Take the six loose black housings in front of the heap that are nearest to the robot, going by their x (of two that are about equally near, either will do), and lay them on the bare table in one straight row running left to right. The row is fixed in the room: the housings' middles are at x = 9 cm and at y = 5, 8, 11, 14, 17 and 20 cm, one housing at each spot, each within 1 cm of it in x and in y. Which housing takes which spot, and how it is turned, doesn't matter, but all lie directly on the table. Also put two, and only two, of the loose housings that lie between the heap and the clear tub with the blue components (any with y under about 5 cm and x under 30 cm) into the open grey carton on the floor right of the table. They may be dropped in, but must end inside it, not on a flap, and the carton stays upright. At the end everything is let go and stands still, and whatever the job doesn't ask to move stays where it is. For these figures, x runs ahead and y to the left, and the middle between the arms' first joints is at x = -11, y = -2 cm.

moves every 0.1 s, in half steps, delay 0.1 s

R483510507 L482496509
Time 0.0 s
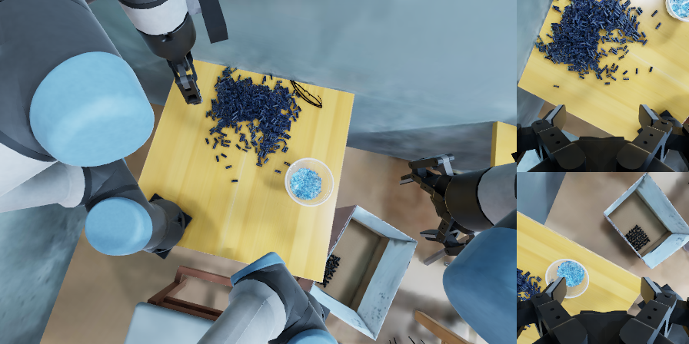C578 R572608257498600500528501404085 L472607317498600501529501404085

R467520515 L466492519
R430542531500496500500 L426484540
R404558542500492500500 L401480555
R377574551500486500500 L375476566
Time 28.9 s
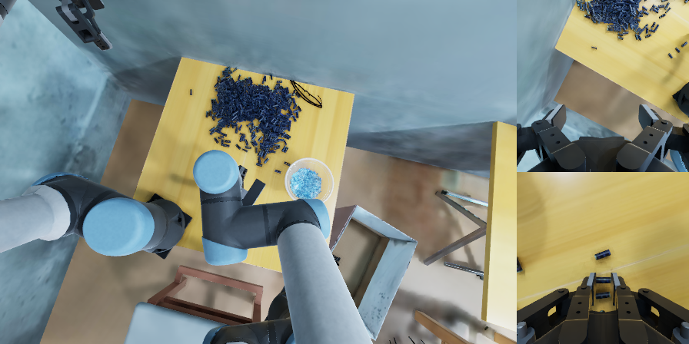C578 R486676271500600500447500415017 L431598339498600501529501404085

R502504501
hold
hold
hold
R502490501502500499514
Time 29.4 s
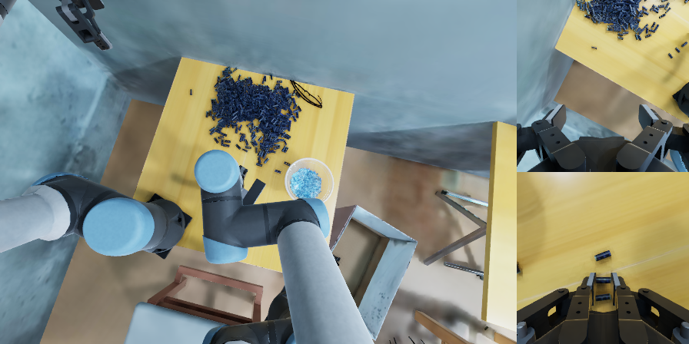C578 R486677271500600499447500415017 L431598339498600501529501404085

R501480502502500499511
R517456510499494498511
R534440518497488497500
R582448542496476493500
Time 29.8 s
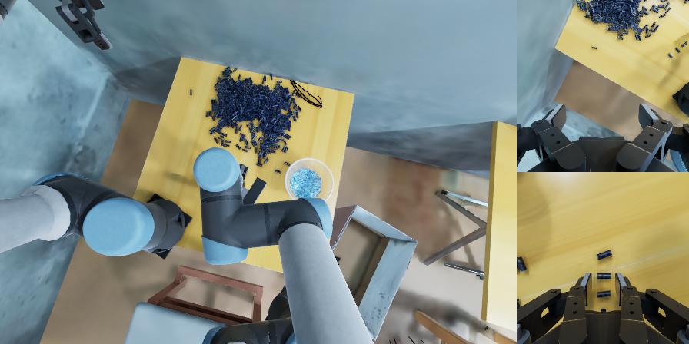C578 R487672272501600499449499414028 L431598339498600501529501404085

R613470559497466488500
R632494568496462486500
R625504564497464488500
R594508550498478492488
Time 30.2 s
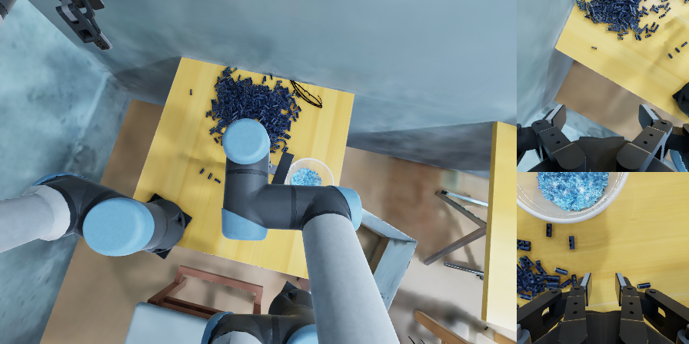C578 R506668282507600497467500406028 L431598339498600501529501404085

R567508536499488496488
R529502517499498498489
R515500509
R503498503
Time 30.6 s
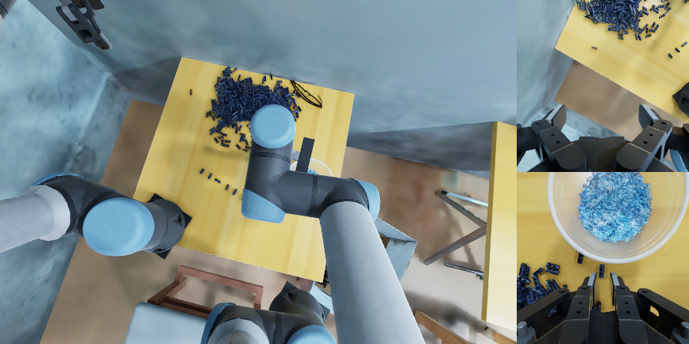C578 R517669287510599497474500403016 L431598339498600501529501404085

R503498503
R501498504
hold
hold
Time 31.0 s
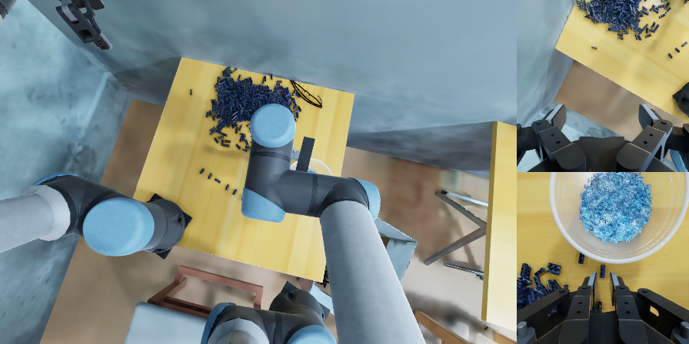C578 R517669287510599497474500403016 L431598339498600501529501404085

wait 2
R500510500500506500500
R500522500500514500500
R502534499500514500500
R503540497500508500500
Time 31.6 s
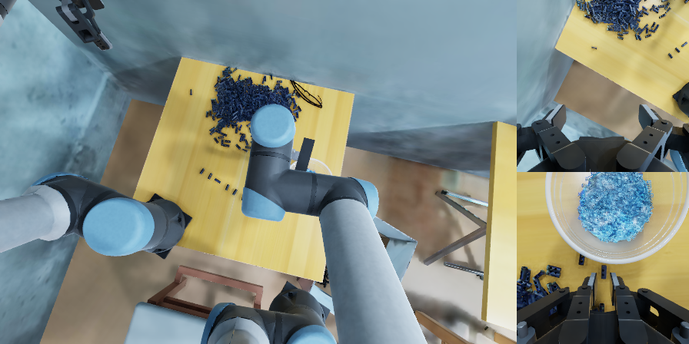C578 R517671288510599497469500405016 L431598339498600501529501404085

R503538497
R503532495
R501520496
R501514496
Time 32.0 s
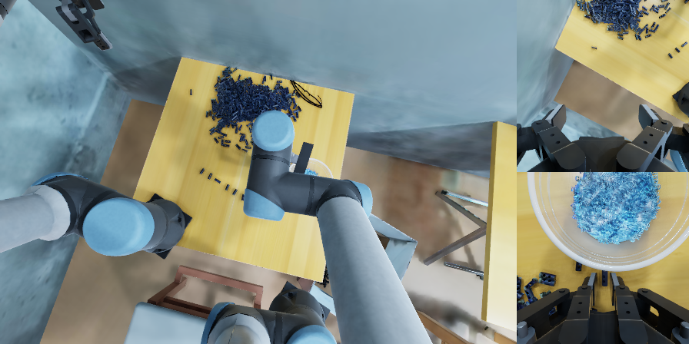C578 R518677288510599497467500405016 L431598339498600501529501404085

R501506498
R501504498
R499502496
R499502496
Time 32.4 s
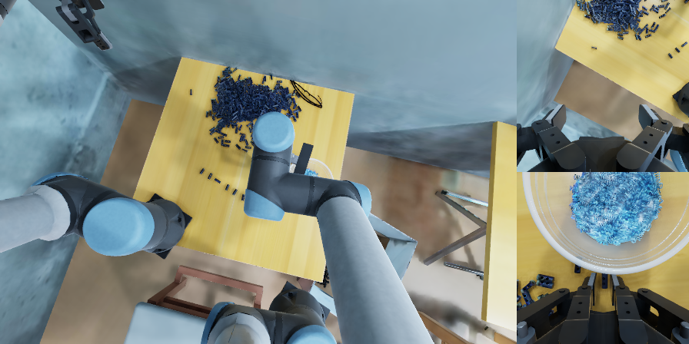C578 R518678288510599497467500405016 L431598339498600501529501404085

R499502496
hold
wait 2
R500500500500500500484
R500498500500500500484
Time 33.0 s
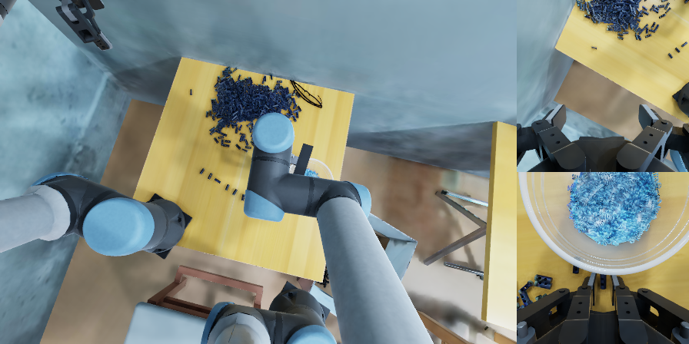C578 R518678287510599496467500405015 L431598339498600501529501404085

R498490501500500500485
R498484501500500500493
R497456503500500500493
R495434503500500500493
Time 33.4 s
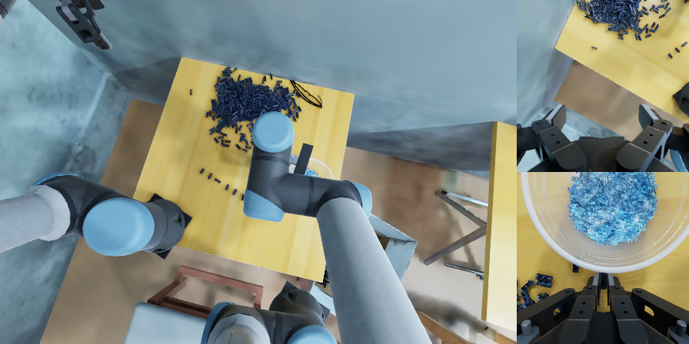C578 R518676287510599496467499406007 L431598339498600501529501404085

R505398497
R518382489
R553400467
R578432450502500501493
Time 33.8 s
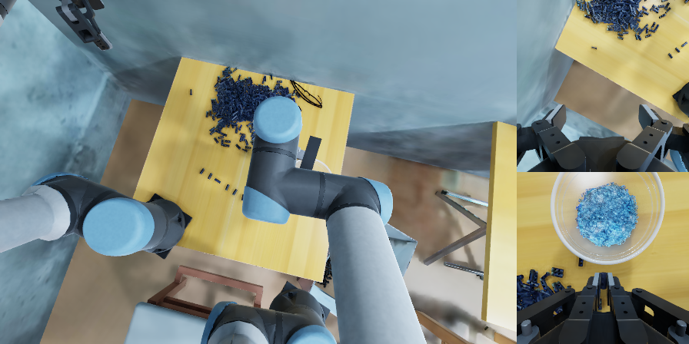C578 R520660285510599496467499405007 L431598339498600501529501404085

R610472430
R620486423503500503493
R629498416
R629498416503500505493
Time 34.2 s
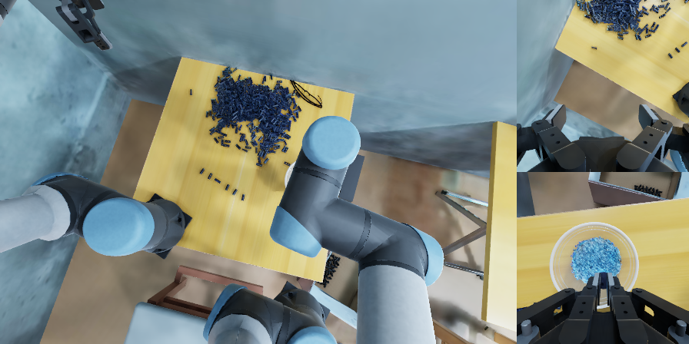C578 R539654273509600497467500406007 L431598339498600501529501404085

R629508416
R627518417502500506493
R619542419
R616558422502500506493
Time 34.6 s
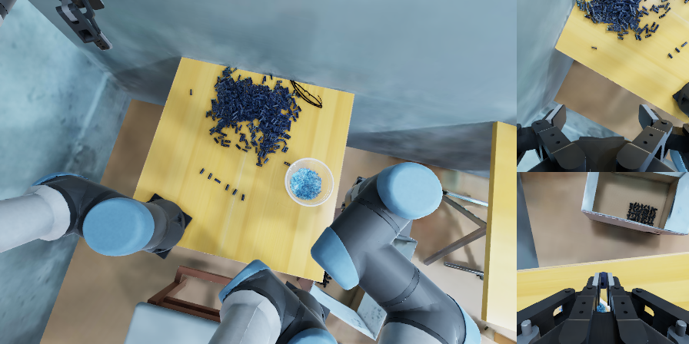C578 R562656258506600498467500406007 L431598339498600501529501404085

R605582429
R600594434502500506493
R593606436
R593606436502500506493
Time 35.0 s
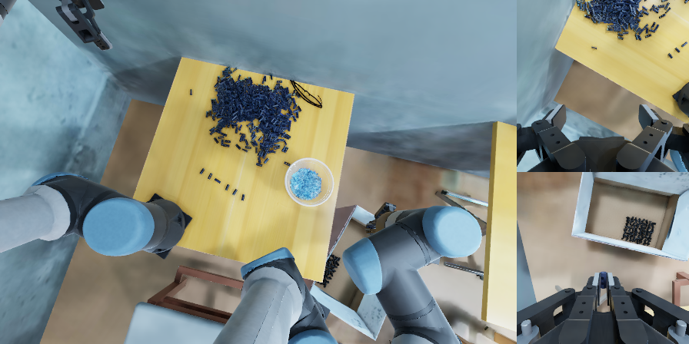C578 R582671245504600499467500406007 L431598339498600501529501404085

R589608437
R589608439503500505493
R581598445
R574586451
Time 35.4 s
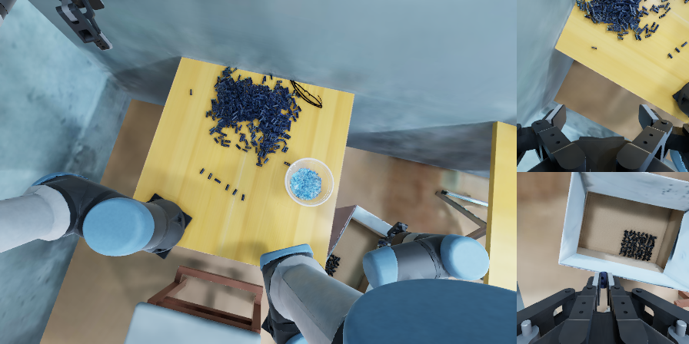C578 R599690233501600500467500406007 L431598339498600501529501404085

R553560465
R539544475
R518520489
R509508495
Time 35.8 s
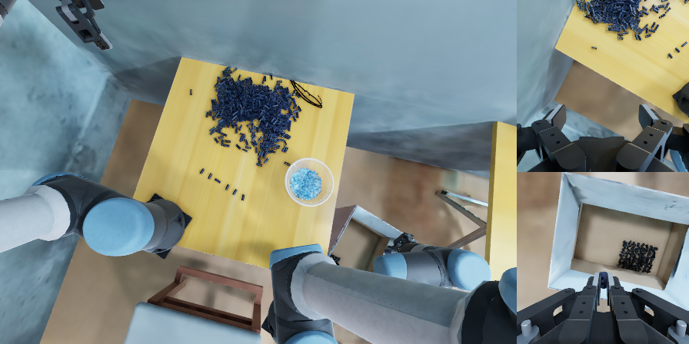C578 R608701227500600500467500406007 L431598339498600501529501404085

hold
hold
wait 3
R502498499500500500514
R502498499500500500508
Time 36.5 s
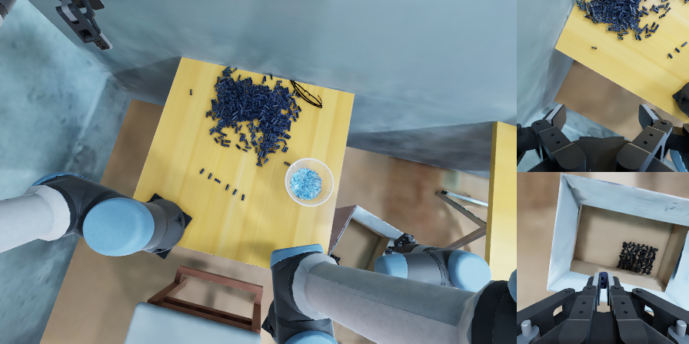C578 R608702227500600500467500406007 L431598339498600501529501404085

R490486511500500500508
R478474520
R449442542499500498500
R428420554499502496500
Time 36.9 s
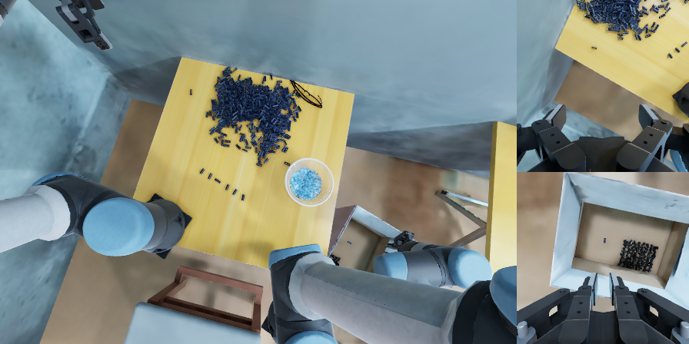C578 R606698229500600500467500406015 L431598339498600501529501404085

R409398570495504491500
R405392573494506487500
R403388578493506483500
R402390576493506483500
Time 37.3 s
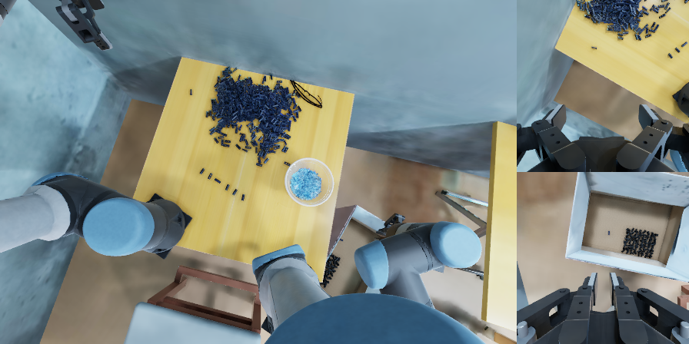C578 R590680241506600498465500406015 L431598339498600501529501404085

R397398579493506483500
R394406582494506485500
R383428591493506483500
R381444596492508484500
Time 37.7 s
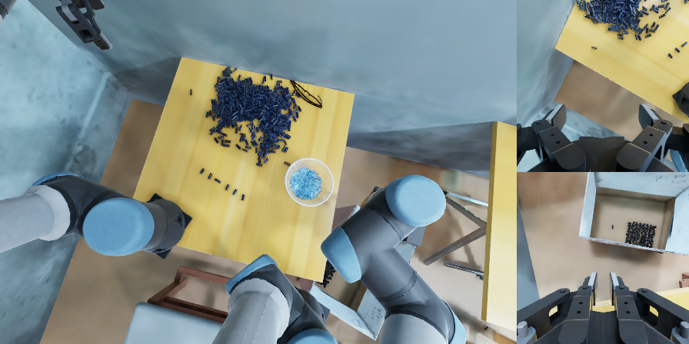C578 R571662256516599493461500408015 L431598339498600501529501404085

R373470598492508484500
R371484598494508485500
R367498599494506485500
R368500601492506486500
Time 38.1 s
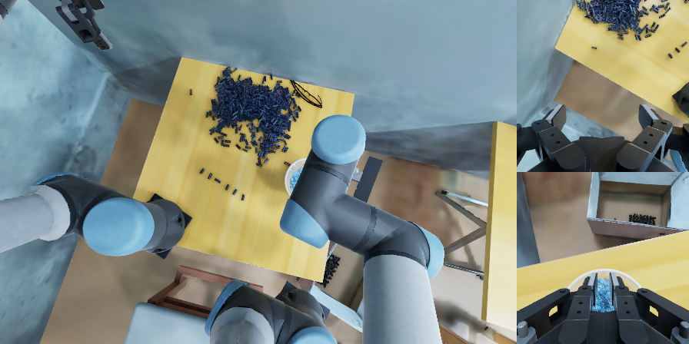C578 R548656274525596488457500410015 L431598339498600501529501404085

R375506597493504487500
R378508594495504491500
R413534569
R444556546
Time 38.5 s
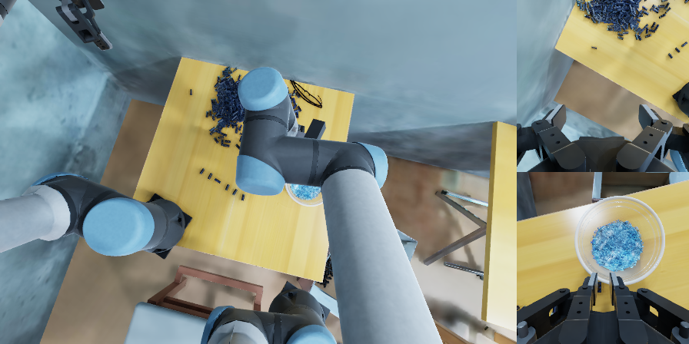C578 R526657292531594484454500411015 L431598339498600501529501404085

R485566514
R502556501
R509532494
R503516497
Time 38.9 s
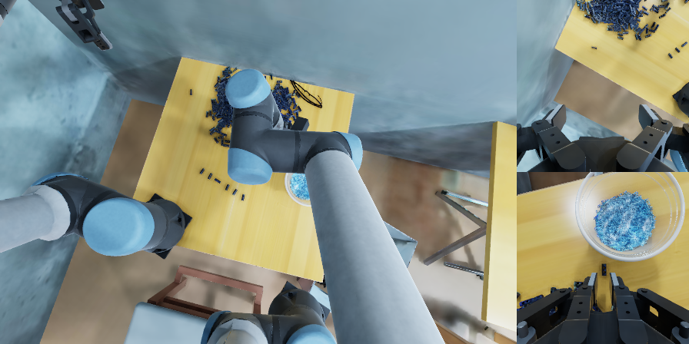C578 R522667295531594484454500411015 L431598339498600501529501404085

R499504498
R499504498
R499504498
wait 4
R503512497
R507522494
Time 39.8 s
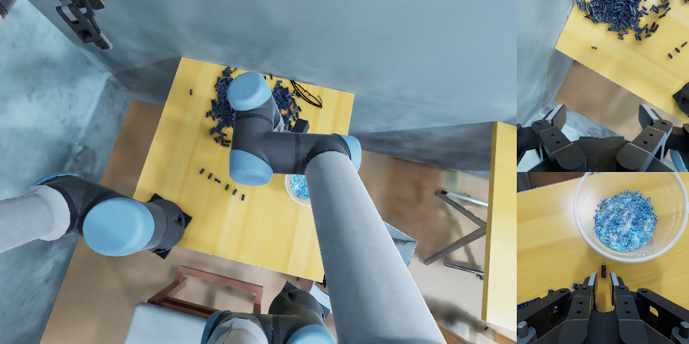C578 R523668295532593484454500411015 L431598339498600501529501404085

R513534493
R514538492
R514536492
R511530493
